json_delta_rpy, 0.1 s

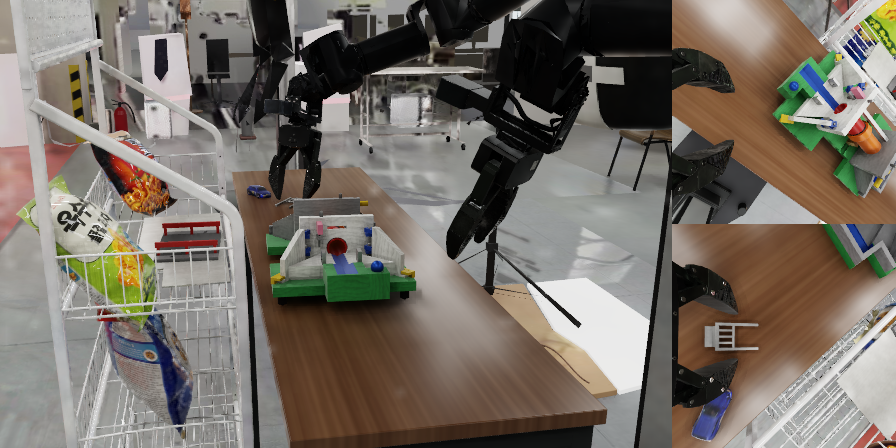R 467 -503 27, 20 23 -95, 75 -66 0, 64. L 322 153 118, 25 -29 -92, -78 -63 -1, 64. Camera 698 1046 438, -20 -94 -29, -98 21 0

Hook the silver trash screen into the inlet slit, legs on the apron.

{"right": {"rotation": {"roll": 0.2, "pitch": 0.1, "yaw": 0.1}, "grip": 0.26}}
